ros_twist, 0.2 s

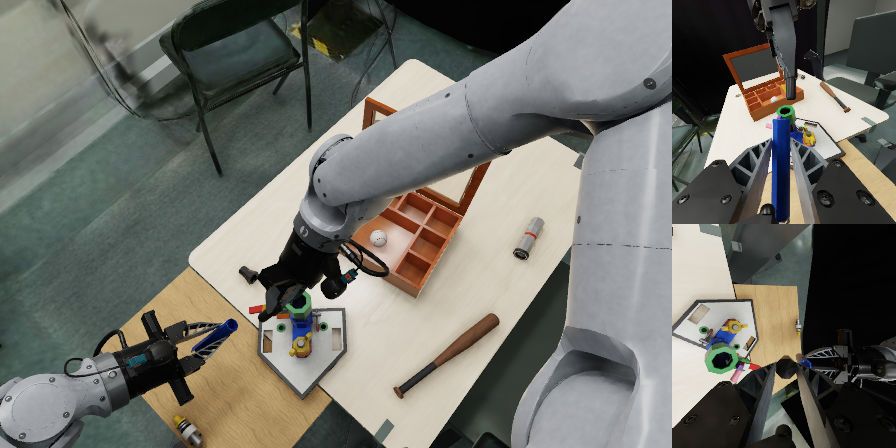R 331 -48 223, -13 60 -79, -16 77 62, 20. L 350 48 173, 12 -89 -44, -98 -4 -19, 20. Camera 91 -19 902, 41 -23 -88, -48 -88 0

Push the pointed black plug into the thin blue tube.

right_twist: {linear: {x: 0.014, y: 0.051, z: 0.014}, angular: {x: 0.08, y: 0.01, z: -0.02}}
right_gripper: {position: 0.000}
left_twist: {linear: {x: -0.001, y: -0.001, z: 0.002}, angular: {x: 0.00, y: 0.00, z: 0.00}}
left_gripper: {position: 0.000}
